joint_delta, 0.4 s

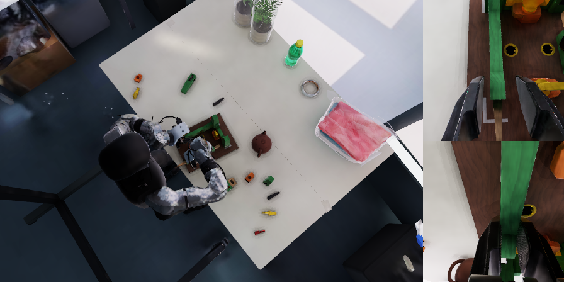R joints -78 -40 88 -14 -27 6 74, 266 -48 35, 24 -6 -97, 18 98 -1, 14. L joints -20 34 -38 -44 -94 45 86, 233 58 57, 69 -14 -71, -19 -98 0, 33. Camera 107 -282 1257, 15 21 -97, 79 -61 -1

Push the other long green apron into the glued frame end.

R500499498506497501501486 L495495498517515498485499
